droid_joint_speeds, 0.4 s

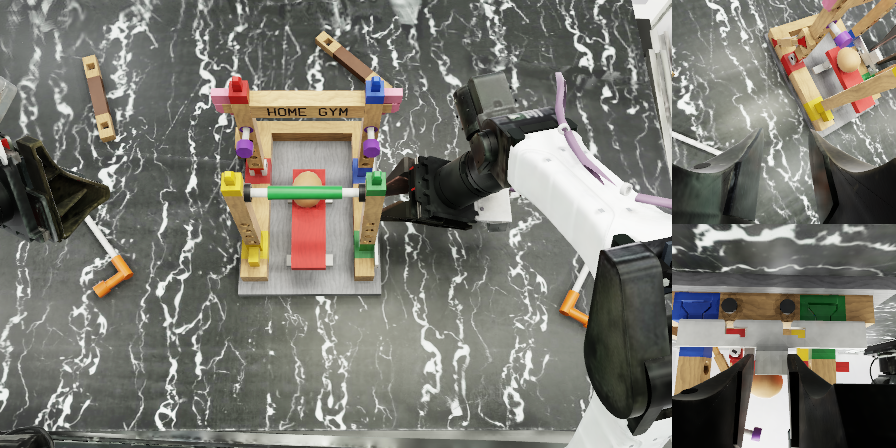R joints 16 115 79 -47 -28 104, 356 -94 75, -2 49 -87, -100 -5 -1, 26. L joints 5 60 55 -30 34 -1, 296 232 245, 72 -50 -48, -39 -86 32, 33. Camera 61 -27 803, 34 0 -94, 4 -100 2

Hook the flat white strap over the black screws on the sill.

[0.01, -0.01, -0.01, 0.01, 0.00, 0.01, 0.85, 0.00, 0.00, 0.00, 0.00, 0.00, 0.00, 0.63]
